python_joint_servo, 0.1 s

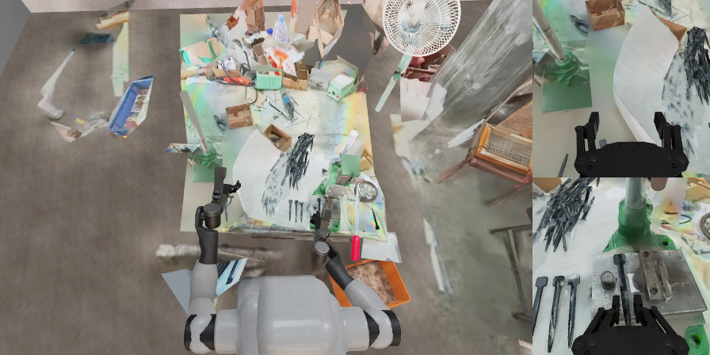R joints 1 24 -40 -85 42 4 -43, 470 -209 56, 83 -17 -53, -19 -98 0, 18. L joints -13 14 5 -103 -18 60 1, 565 216 257, 79 -13 -60, -15 -99 1, 72. Camera 54 48 1408, 42 0 -91, -2 -100 -1
right.servo_j([0.024, 0.421, -0.696, -1.480, 0.741, 0.066, -0.752])
right.gripper.move(0.018)
left.servo_j([-0.220, 0.248, 0.091, -1.802, -0.317, 1.054, 0.011])
left.gripper.move(0.072)

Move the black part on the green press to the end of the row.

right.gripper.move(0.013)
